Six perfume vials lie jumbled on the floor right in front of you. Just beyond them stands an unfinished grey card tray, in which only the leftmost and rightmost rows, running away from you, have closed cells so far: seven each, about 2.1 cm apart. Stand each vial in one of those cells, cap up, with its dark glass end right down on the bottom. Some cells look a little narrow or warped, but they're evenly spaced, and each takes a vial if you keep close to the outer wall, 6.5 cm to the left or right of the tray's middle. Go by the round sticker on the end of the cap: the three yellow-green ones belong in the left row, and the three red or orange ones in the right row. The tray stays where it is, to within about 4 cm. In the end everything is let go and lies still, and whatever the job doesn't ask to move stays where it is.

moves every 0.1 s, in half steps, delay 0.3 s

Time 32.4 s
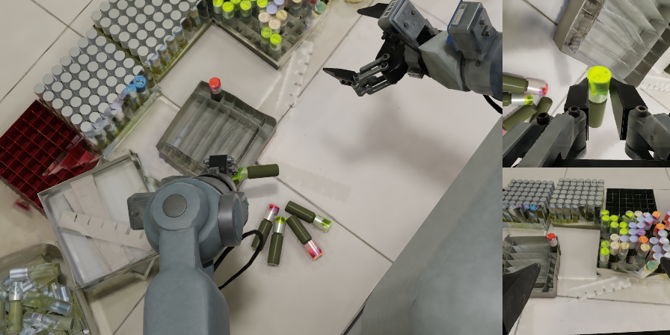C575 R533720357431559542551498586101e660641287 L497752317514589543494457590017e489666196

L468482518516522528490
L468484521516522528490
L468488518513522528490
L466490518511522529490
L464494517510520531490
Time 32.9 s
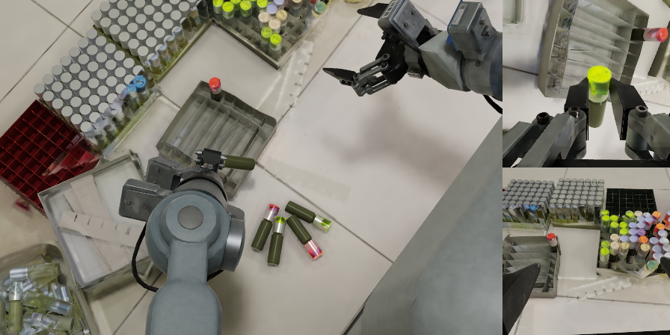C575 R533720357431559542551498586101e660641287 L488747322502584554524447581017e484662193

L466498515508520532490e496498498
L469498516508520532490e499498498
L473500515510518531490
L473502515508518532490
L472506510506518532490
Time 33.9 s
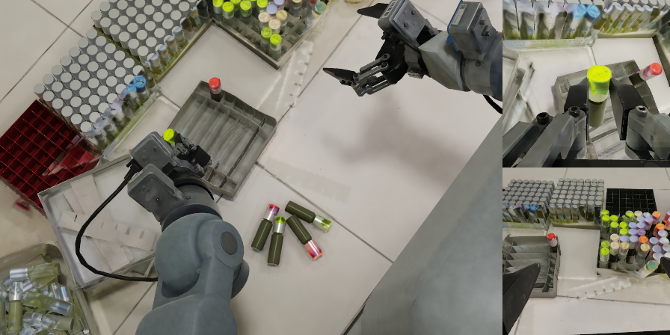C575 R533720357431559542551498586101e660641287 L473746330480569570575465556017e480659194

L488506507503512526490
L489506509503512532490
L494506505501508520490e509508505
L500506500499502506490
L497500500
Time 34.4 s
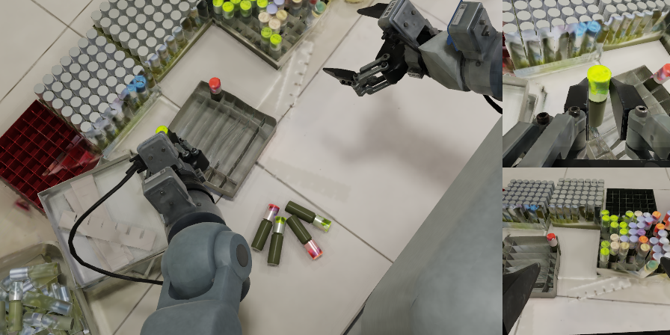C575 R533720357431559542551498586101e660641287 L469746331472561574586482548017e479659195

hold
L498498504
L498498504
hold
hold
hold
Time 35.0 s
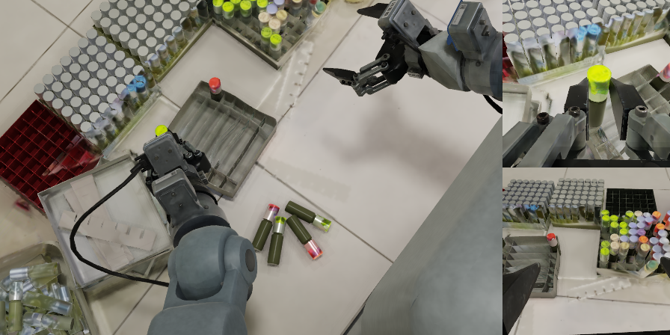C575 R533720357431559542551498586101e660641287 L469747332470560575588487546017e480660196

L499510498500500497490
L497522497502500496490
L496524495
L496522495
L499516496
L499512496
L500510497
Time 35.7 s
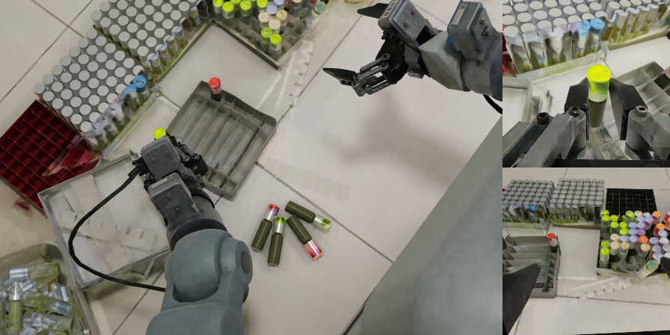C575 R533720357431559542551498586101e660641287 L468750331471560575588485546017e481661196

L500508500
L500504503
L498502504
L497502505
L497502505
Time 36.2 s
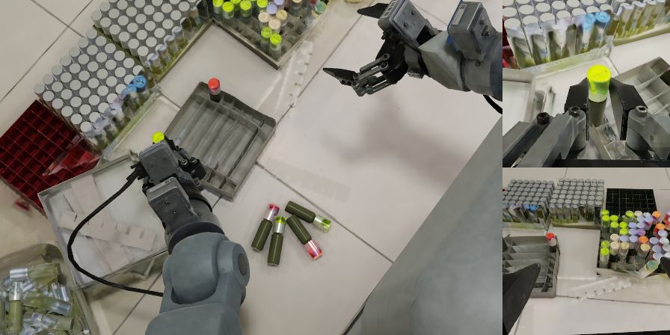C575 R533720357431559542551498586101e660641287 L467753331471560575588485546017e481661197

L497504505
L498504504
L500504503
L501506502501500502490
L503506500505500506490
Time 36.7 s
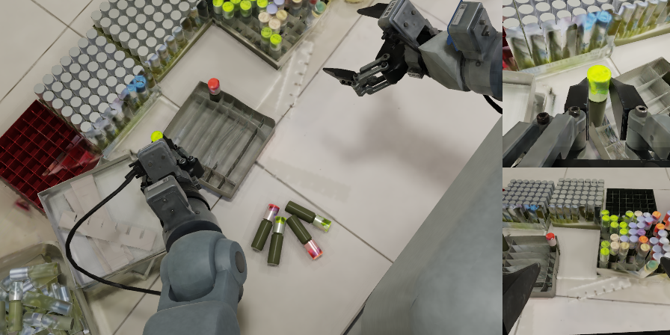C575 R533720357431559542551498586101e660641287 L467753332471560575588485546017e481662198

L507506496506500508490
L514512491505500509490
L512510493505500509490
L512512493505500509490
L509512492506500511490
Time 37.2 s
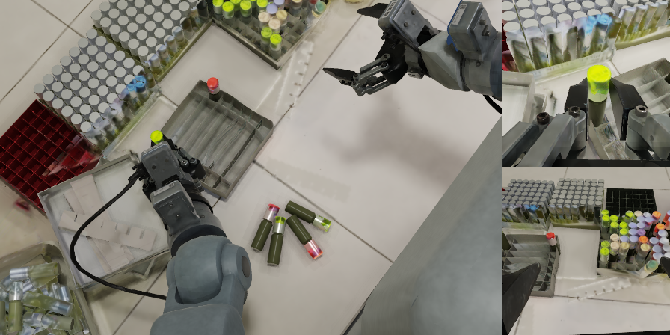C575 R533720357431559542551498586101e660641287 L466754332468555577588487546017e482663198

L512514493506500511490
L511516491506500511490
L509518492506500511490
L509520492505500509490
L509518492504500507490
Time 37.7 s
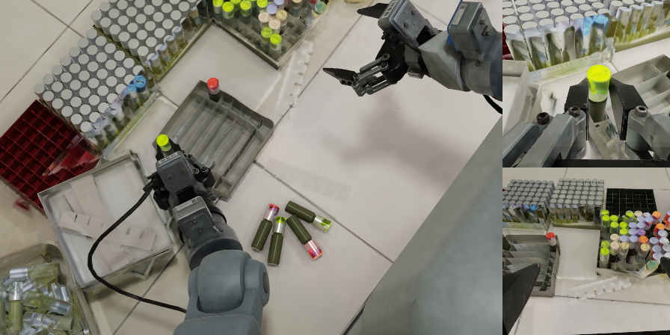C575 R533720357431559542551498586101e660641287 L468756331463547580589493545017e486665199

L508516494502500506490
L505510496
L503504497
Le509502495
Le509502495
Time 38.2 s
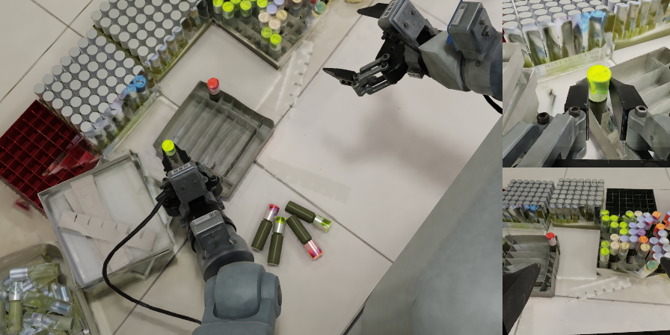C575 R533720357431559542551498586101e660641287 L470759330460541582589497545017e490668201

hold
hold
hold
hold
hold
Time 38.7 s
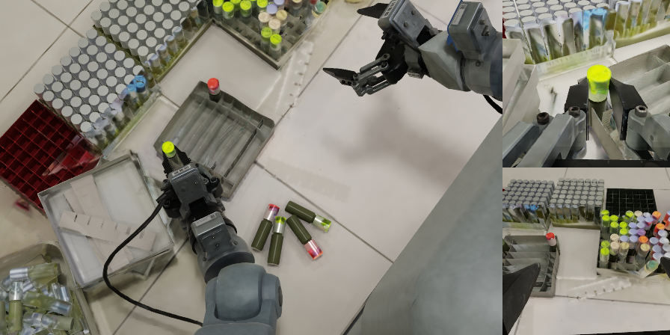C575 R533720357431559542551498586101e661641288 L470759329460541582589498545017e491668200

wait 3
R500500497508488491460 L500500500500500500514
R498502494516478482460 L500500500500500500512
R494500492520472481460 L502486496500500500510
R491498489520472481460 L504472492
R495500488520470481467 L503454482
R491500486519470482479 L505444478
R494502489516474484493 L508436472500508500507
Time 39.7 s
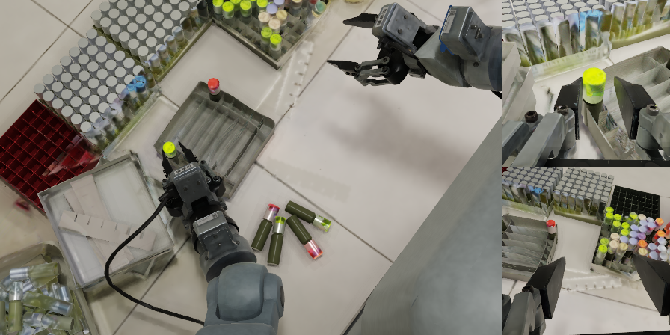C575 R533721356432563539536483592055e663640296 L471758329460542582589497545027e490667199

R493500488513478487500 L510432468500518500507
R494502489511480488500 L505432462497520500505
R494500492508488494500 L505454478497512500500
R496502493508488494500 L510462471500514500500e487462459
R497504490511482491500 L514464452498518501500e484448446
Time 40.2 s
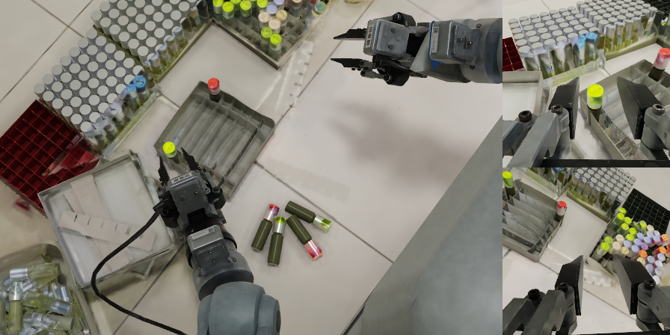C575 R532722354434568533511466593029e665638309 L473744322466543584593498538033e484659187

R495504491512478490500 L501464429496518501500
R496502493508486494500 L506472461500512500500
R496502493508488494500 L507480458500514500500
R497504490509484490500 L517482442497518500500
R494504489511480488500 L506484422497520503500
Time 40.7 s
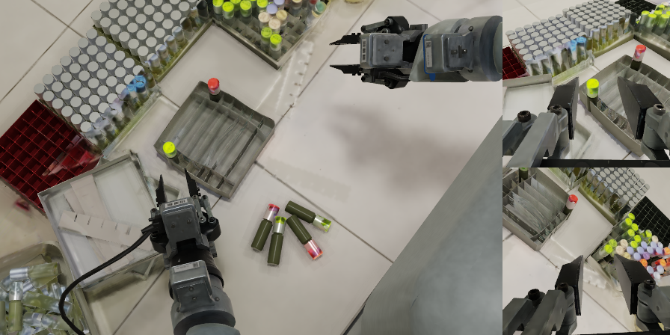C575 R532723352435570530495457590029e665638318 L475735312478544587597499524033e478645176

R494500492508486494500e496502511 L510488453498512501500
R495502491508484494500e496502508 L507496450497514500500
R495506488511480491500 L514492439500520500500
R495504491511478491500 L502498428497520503500
R494508484512474490500 L507502437497524503500
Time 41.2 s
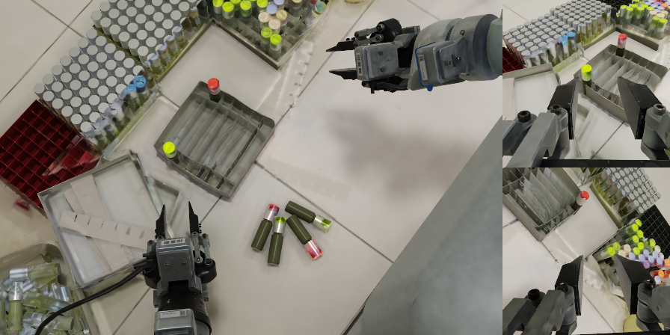C575 R531724350437573527480451585029e664637325 L478731300491545589599499510033e475633168

R494510484517470486500e487502537 L507500440498528501500
R493512480517466486500e484506534 L495502460498516501500
R492510481515466487500 L489504483
R493512482515466487500
R492514481517466489500 Le509504495
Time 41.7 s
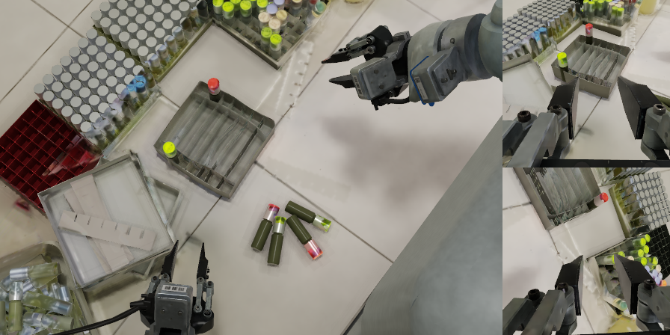C575 R530726347439576521456445571029e662637333 L482729285510545589599499489033e472623164

R493514480517464489500e482510523 Le509504495
R493516480515464487500e483514514
R492516481514466488500
R492514481515466490500
R493516480515464490500
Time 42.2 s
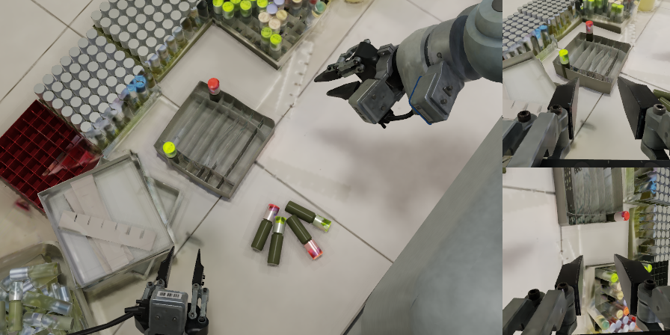C575 R528729342442580514431442544029e657638343 L481729284510545589599500489033e473622163

R494516477514464491500
R492518481515464493500e478512518
R493518480514464491500e477514516
R493518480514464491500
R491516479513462494500
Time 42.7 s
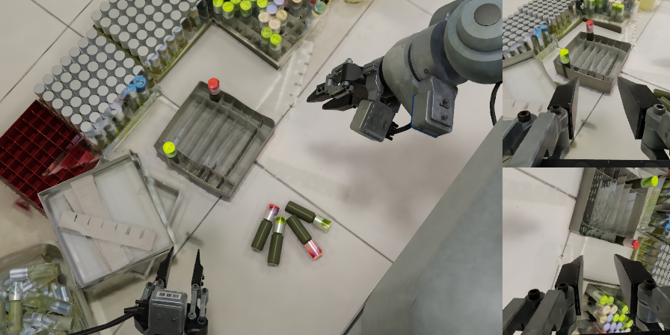C575 R526733337446584507417445512029e651640350 L481729284510545589599500489033e473622163

R494520477513462494500
R496520480512462493500
R493520480512462493500
R490518482512464495500
R492520478512464495500
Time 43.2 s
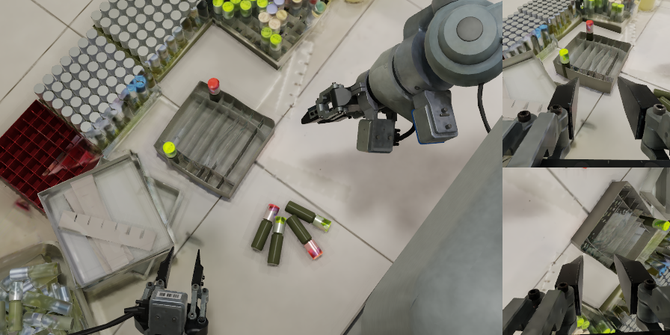C575 R525737331450587500416451477029e645643354 L481729284510545589599500489033e473622163

R495520478512462495500
R492520478510462497500
R492520481512462498500
R492520478510460499500
R494520477509460498500
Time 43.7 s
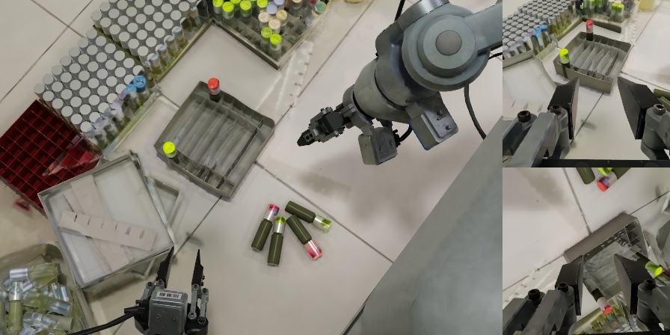C575 R523742325455589493427459445029e638646358 L481729284510545589599500489033e473622163

R493520482509462498500
R492518481510462499500
R492520481510462499500
R492520478507462499500
R495512488503478500500
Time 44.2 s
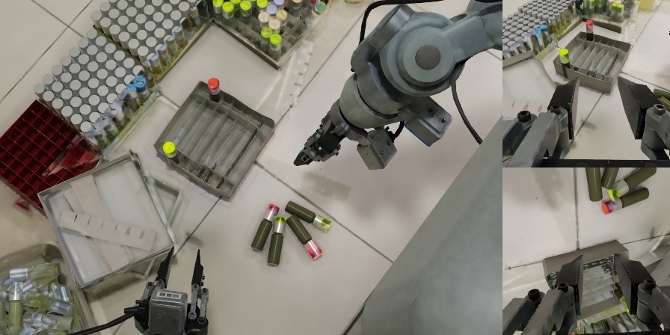C575 R521746320460590486451466420029e631648361 L481729284510545589599500489033e473622163

R498512491504480502500
R498512488506476501500e467490530
R498512488504476499500e460488533
R497506497503486500500
R500510497503486500500
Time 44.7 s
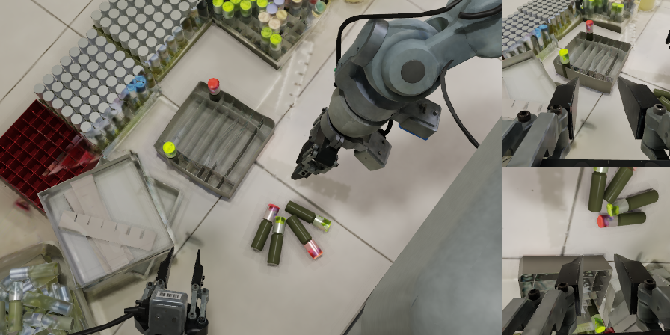C575 R520750315464591480474470408029e625650364 L481729284510545589599500489033e473622163

R499512493504480502500
R496512493504478502500e463488528
R498510491503482500500e460484530
R499504498503490500500 Le509504495
Le509504495
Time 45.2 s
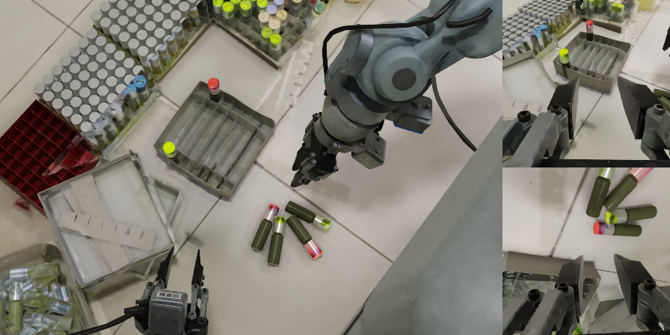C575 R519752313466591477490472404029e619648369 L481729284510545589599500489033e473622163

hold
hold
hold
R496508493501484502500
R493514485505468503500
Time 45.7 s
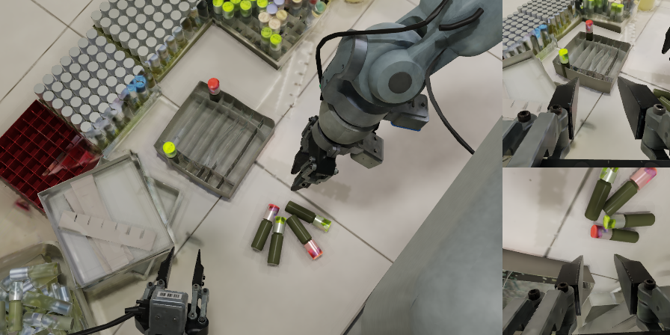C575 R519753312468592476496474404029e614647372 L481730284510545588599500489033e474623162

R493518485505462503500
R496518483504460505500e437482531
R498520488505460503500e432476533
R497520490507460505500
R495520488505462506500
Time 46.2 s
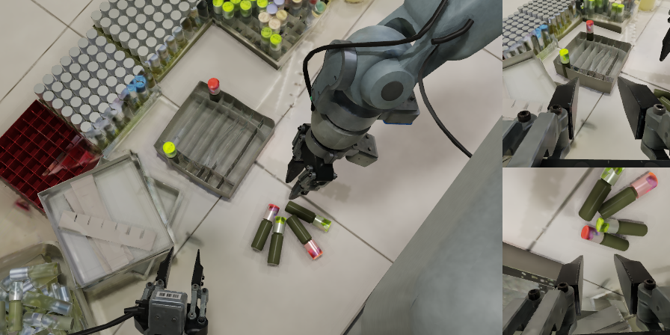C575 R518755309471591471518476405029e608646374 L481729284510545589599500489033e474623162

R497520487502462506500
R497518490502462506500e433476519
R496518493504462507500e429474518
R498518494505460509500
R499518493504460507500
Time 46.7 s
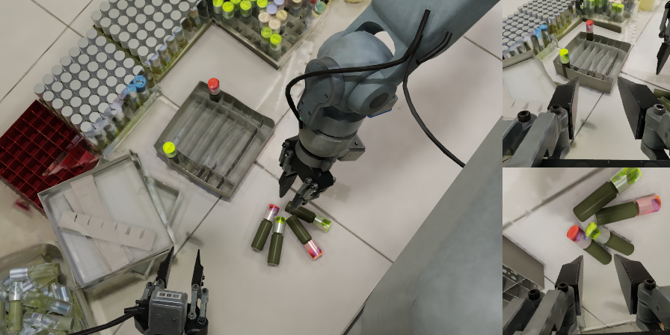C575 R517759304477591465552481416029e594642379 L481729284510545589599500489033e474623162

R498516491501460507500
R495516494501462510500
R496518495501462510500
R501516494501464510500
R497510500502478506500
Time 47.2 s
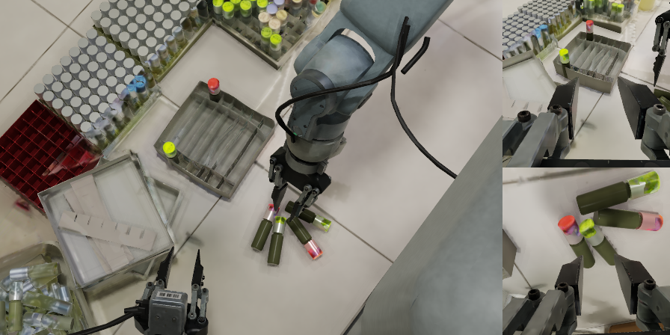C575 R516763301483589459579487440029e579638381 L481729284510545589599500489033e474623162

R500510500501478504500e457484499
R498510494498468510500e444480495
R496514498500462513500
R500516503499462511500
R500508500499478506500
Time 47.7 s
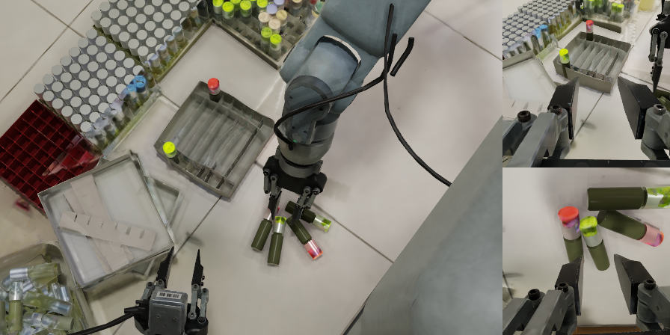C575 R515765298488588454593494464029e570636381 L481729284510545589599500489033e474623162

R498506507e477488498
Re483490498
hold
hold
hold
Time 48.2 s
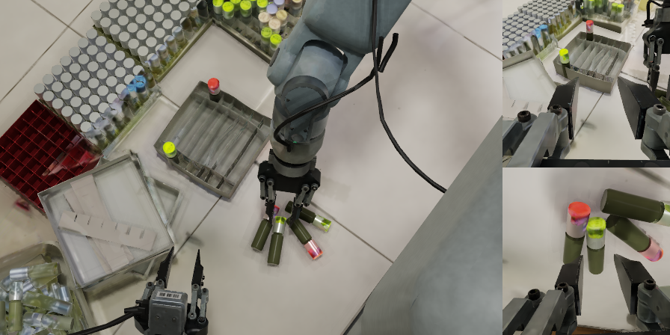C575 R515767298492587451599500483029e561633379 L481729284510545589599500489033e474623162

hold
R498512494
R497522490497502500500
R499518490
R500516500e470494489
R497516500e461488488
R503518503
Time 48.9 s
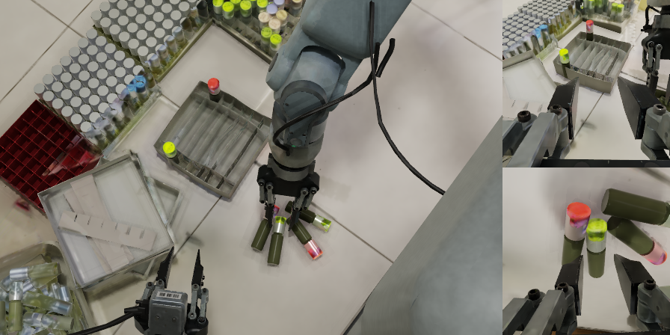C575 R515770297492587451599500483029e559634378 L481729284510545589599500489033e474623162

R505514506
R503512503
R503514500e484500490
R503512500e481498490
R503510503
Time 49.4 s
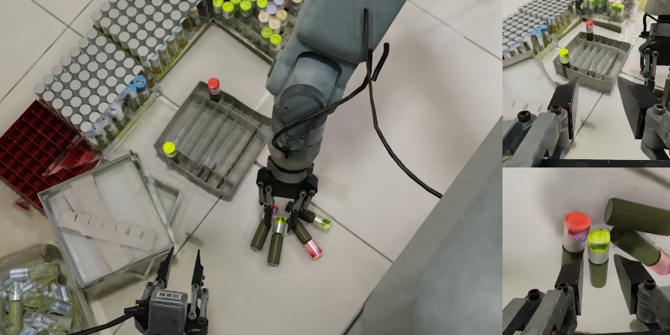C575 R514773297491586450598500483029e555634376 L481729284510545589599500489033e474623162

R500508503
R500506500500500500472
R503504497500500500472
R503502500500500500482
R503502500500500500484
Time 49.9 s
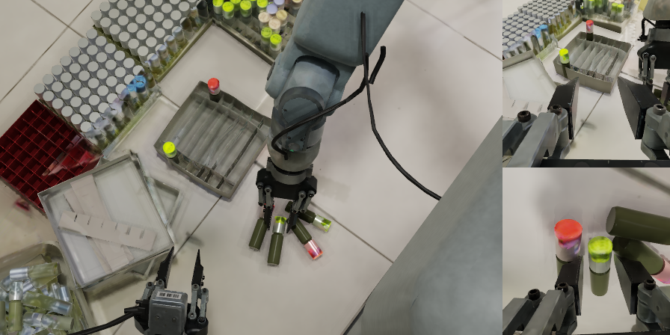C575 R514775297491586451598500483024e553634374 L481729284510545589599500489033e474623162

R504502499500500500484
R504502499500500500484
R504500499
R504500499
hold
hold
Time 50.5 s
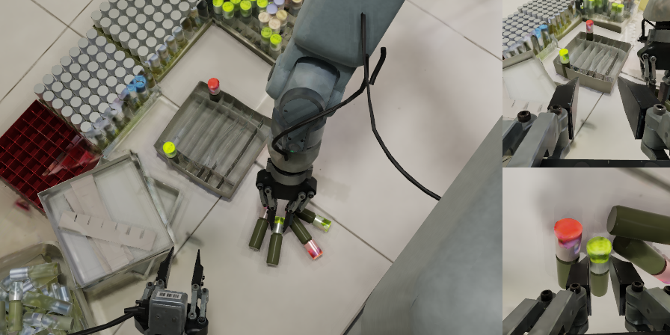C575 R514775297491586450598500483017e553634374 L481729284510545589599500489033e474623162

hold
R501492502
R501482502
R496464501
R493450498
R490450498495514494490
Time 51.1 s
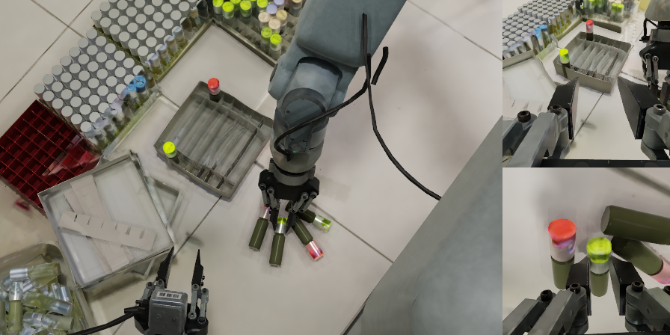C575 R515775297492587451598500483017e553634375 L481729284510545589599500489033e474623162

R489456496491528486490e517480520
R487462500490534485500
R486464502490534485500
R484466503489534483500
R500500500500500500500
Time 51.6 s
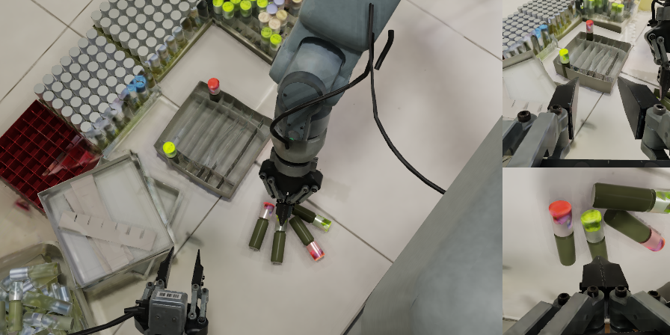C575 R515765297491586449595492470000e556628379 L481729284510545589599500489033e474623162

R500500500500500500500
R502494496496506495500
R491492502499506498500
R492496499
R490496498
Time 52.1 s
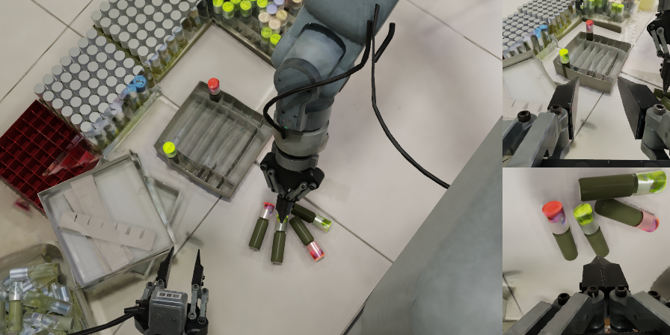C575 R515762298490584447589483457000e559628381 L481729284510545589599500489033e474623162

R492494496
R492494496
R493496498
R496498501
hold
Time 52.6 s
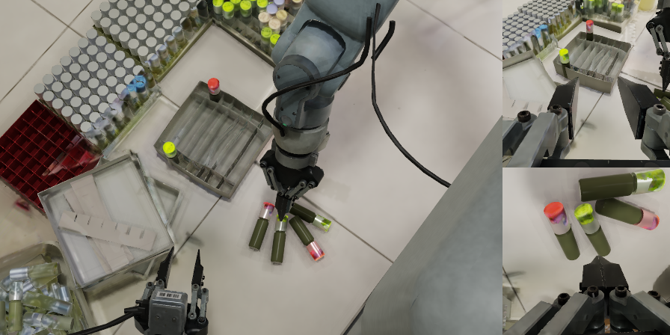C575 R515762298490584447588483456000e560627382 L481729284510545589599500489033e474623162

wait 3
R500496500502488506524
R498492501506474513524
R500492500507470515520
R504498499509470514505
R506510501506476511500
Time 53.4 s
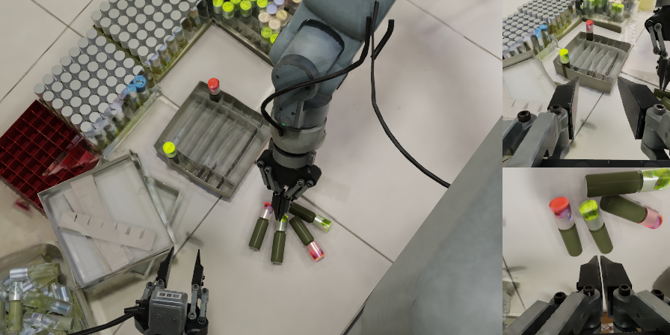C575 R514761299490585448591487461011e559627382 L481729284510545589599500489033e474623162

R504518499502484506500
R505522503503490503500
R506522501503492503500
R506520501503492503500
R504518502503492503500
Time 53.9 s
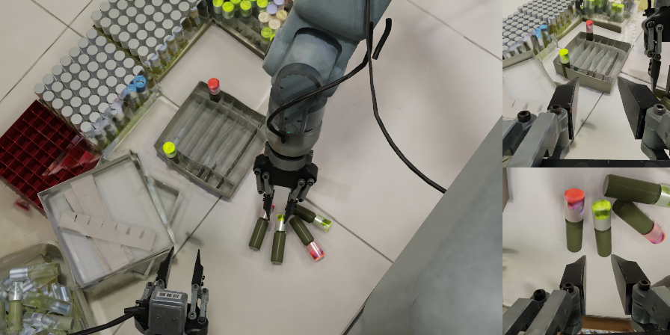C575 R513762299492586450598497479023e554625380 L481729284510545589599500489033e474623162

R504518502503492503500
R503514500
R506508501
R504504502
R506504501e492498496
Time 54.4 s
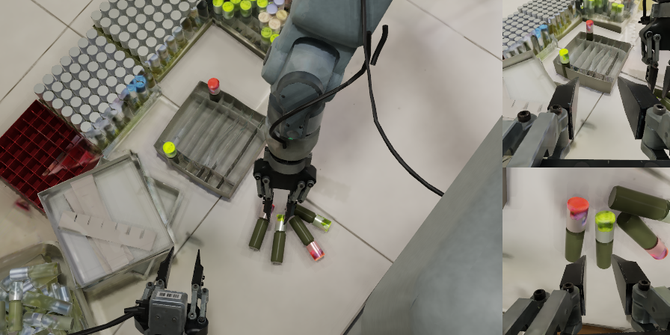C575 R514766299492587451599501485023e552626378 L481729284510545589599500489033e474623162

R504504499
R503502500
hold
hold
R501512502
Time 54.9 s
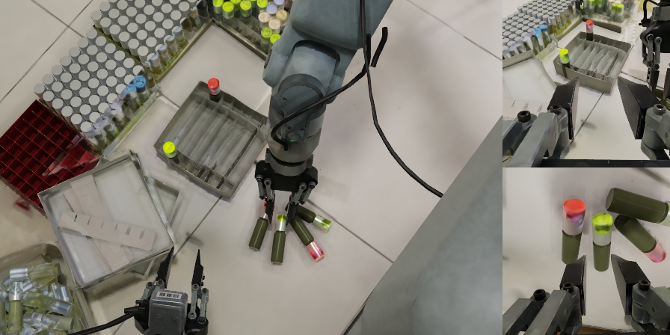C575 R514767298493587451599501486023e551627377 L481729284510545589599500489033e474623162

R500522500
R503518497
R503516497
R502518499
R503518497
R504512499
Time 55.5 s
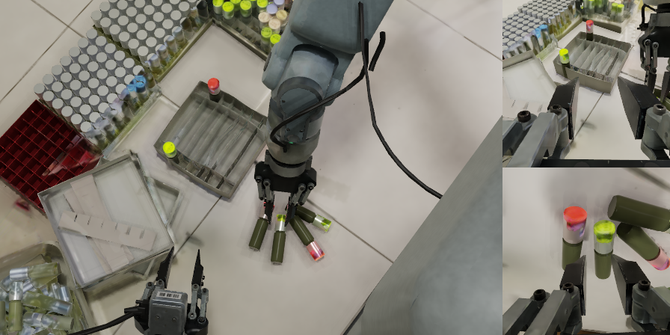C575 R514769299492587451599501486023e550628376 L481729284510545589599500489033e474623162

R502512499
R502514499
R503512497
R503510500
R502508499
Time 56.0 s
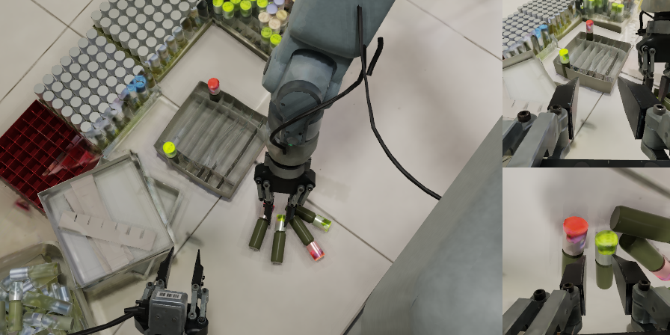C575 R514773299492587451599501486023e550631375 L481729284510545589599500489033e474623162

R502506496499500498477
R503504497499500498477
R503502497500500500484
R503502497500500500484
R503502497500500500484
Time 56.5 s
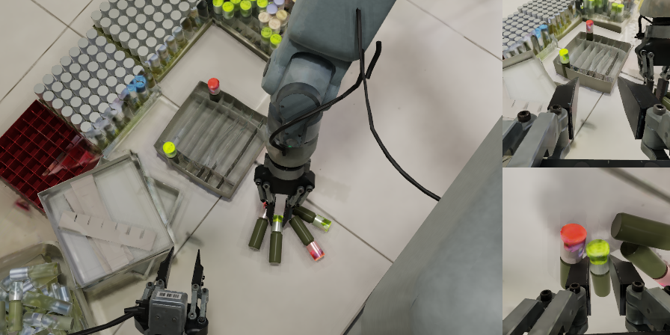C575 R514775299493587451599500486017e550632374 L481729284510545589599500489033e474623162

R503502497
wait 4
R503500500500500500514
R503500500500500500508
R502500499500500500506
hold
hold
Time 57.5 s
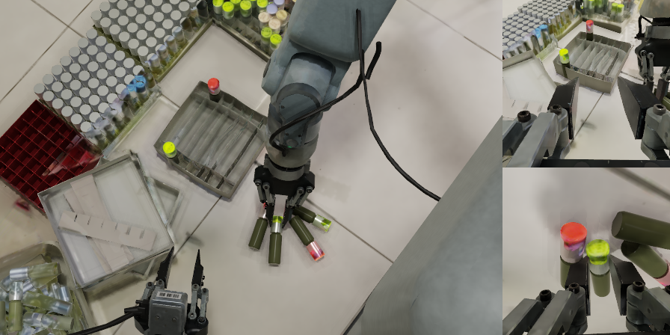C575 R514775299493587451599501486021e550632374 L481729284510545589599500489033e474623162

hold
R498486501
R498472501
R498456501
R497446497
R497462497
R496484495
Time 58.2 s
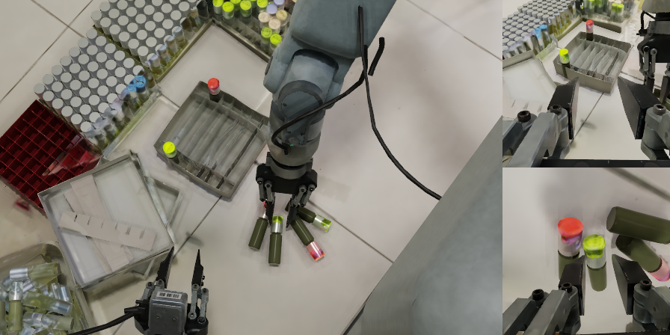C575 R515772299493587451599500486025e551630375 L481729284510545589599500489033e474623162

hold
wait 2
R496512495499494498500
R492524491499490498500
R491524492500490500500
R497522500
